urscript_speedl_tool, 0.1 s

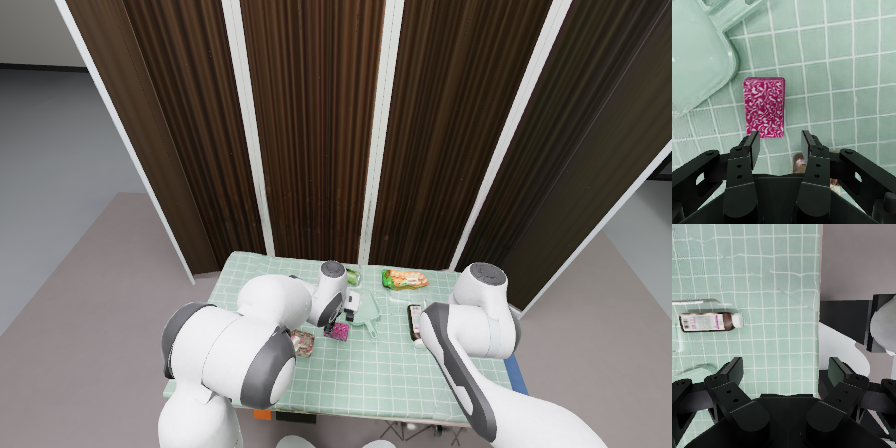R 324 832 352, 1 100 -2, -8 -2 -100, 85. L 15 1035 508, 0 100 -1, -19 -1 -98, 42. Camera 1142, 2 72 70, 100 -3 0

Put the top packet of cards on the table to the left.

speedl(in_tool([0.000, 0.000, 0.000, 0.00, 0.00, 0.00]), a=5) # right
rq_move(0) # right
speedl(in_tool([0.035, -0.026, 0.068, 0.02, -0.01, -0.01]), a=5) # left
rq_move(129) # left
